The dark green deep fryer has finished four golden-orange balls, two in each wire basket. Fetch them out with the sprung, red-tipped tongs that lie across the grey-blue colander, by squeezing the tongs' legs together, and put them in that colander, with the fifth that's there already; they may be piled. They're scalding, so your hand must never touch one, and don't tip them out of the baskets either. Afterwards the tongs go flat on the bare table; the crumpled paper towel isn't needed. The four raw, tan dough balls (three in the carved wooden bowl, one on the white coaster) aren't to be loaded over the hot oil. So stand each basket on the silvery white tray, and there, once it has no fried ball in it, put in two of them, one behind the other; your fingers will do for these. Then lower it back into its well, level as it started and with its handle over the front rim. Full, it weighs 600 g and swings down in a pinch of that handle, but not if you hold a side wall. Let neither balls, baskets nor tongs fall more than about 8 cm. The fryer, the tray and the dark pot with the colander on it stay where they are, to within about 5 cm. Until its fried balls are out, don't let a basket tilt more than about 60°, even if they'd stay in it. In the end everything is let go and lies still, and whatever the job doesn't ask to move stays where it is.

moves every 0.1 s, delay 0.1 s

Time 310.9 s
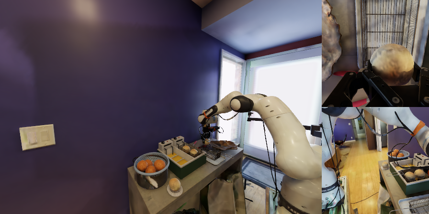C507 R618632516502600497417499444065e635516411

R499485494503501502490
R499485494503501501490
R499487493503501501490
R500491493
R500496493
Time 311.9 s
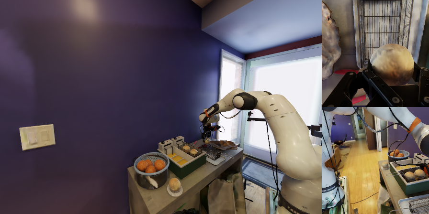C507 R618628514500600500417500445065e636512407

R500501504
R500501504
R499501504
R499501504
R499501504
R499507505
R498513505500499500490
R498530505
R498544505500498500490
R498553504
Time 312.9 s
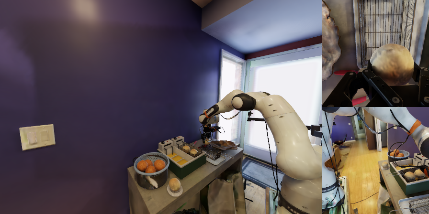C507 R618633515500600500417500445065e635515409

R498556502
R498549502
R497540502
R497528503
R497519503
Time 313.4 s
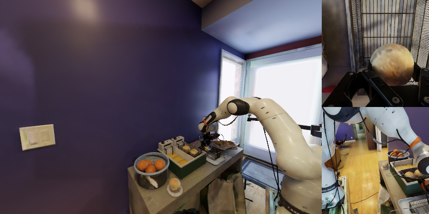C507 R618652515502600500416501445065e633522415

R498509503
R498503502
R498501502
R498501501
R498502501
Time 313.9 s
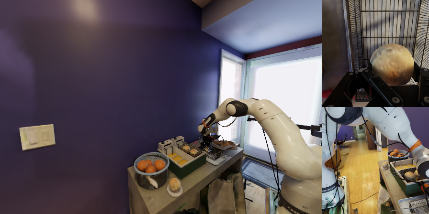C507 R618654515502600500417501445065e633524416

R498502500
R499502500
hold
hold
hold
hold
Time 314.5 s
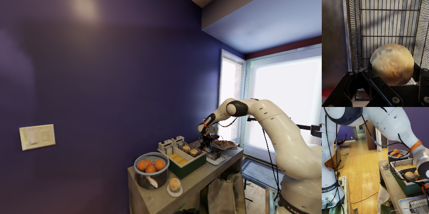C507 R617654515500600500418500443065e633524417

hold
hold
R500501500499500500514
R500501500499500500512
R500501500499500500512
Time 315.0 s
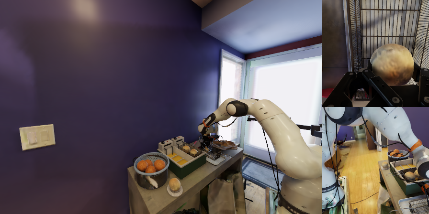C507 R617654515500600500418500443068e633524417

R500500499499500500505
R501499499
R501498499
R501498499
R501498498
R500499498
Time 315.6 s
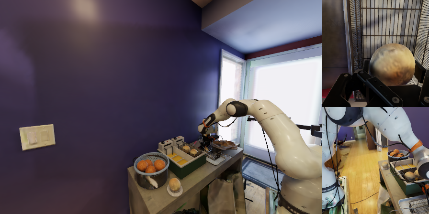C507 R617654516500600500418500443077e633525417

R500499498
hold
R500492499
R500485499
R500465499
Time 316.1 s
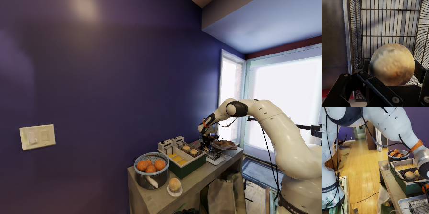C507 R617654516500600499418499443077e634524417

R501446498
R501424496
R501409493
R494413481501500499500
R488424471502500499500
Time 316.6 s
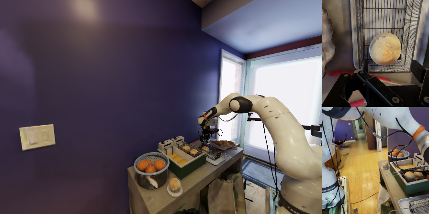C507 R615629517497600499418497443077e635515409

R474450451503500498500
R462473433503501498500
R452493418504502499500
R448503412506502499500
R449508410507503500500
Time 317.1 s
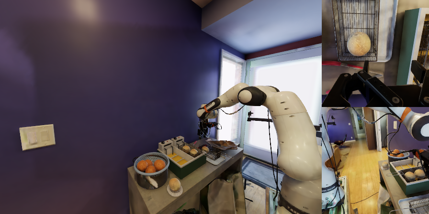C507 R601616502495600500419496442077e635504396

R451508410508503500500
R452506412508503501500
R453504413509503502500
R453504415509503502500
R453504416509503502500
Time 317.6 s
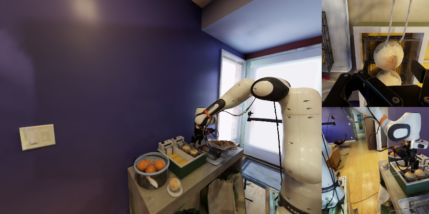C507 R575620468493600506418498442077e635496379

R452504417508502503500
R451504418508502503500
R451504420508502503500
R450504421509503504500
R450504422508503504500
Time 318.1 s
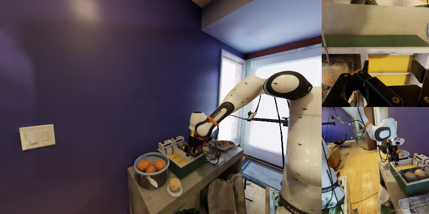C507 R553622438491599512418499442077e634493368

R449505423508503505500
R452504428507502505500
R454505433507502505500
R460506445505502505500
R465507454504502505500
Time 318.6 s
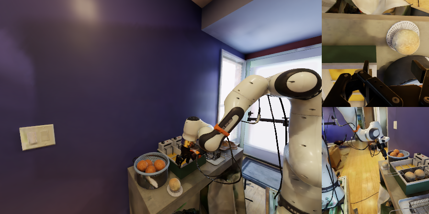C507 R535623413488597519418501443077e631493364

R473507469503502504500
R478506480502502503500
R485505489501502503500
R490504495
R494503497
